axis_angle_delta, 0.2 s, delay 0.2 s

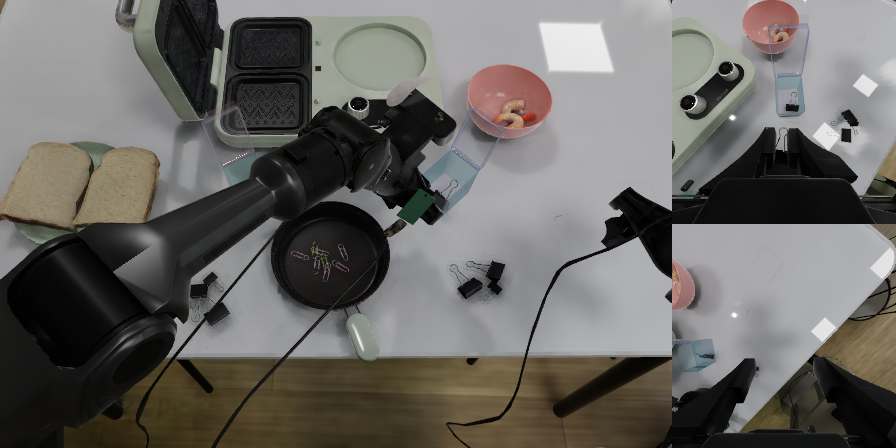R 248 -338 144, 22 -7 -97, -77 -63 -13, 70. L 384 -83 108, 37 -39 -84, -78 -63 -5, 12. Camera 17 10 680, 47 0 -88, -1 -100 0

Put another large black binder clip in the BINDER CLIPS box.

right position: 0.0 0.0 0.0; gripper: 7.0
left position: 1.6 -2.6 3.3; rotation: -0.85 -0.44 0.30 8.6; gripper: 0.0
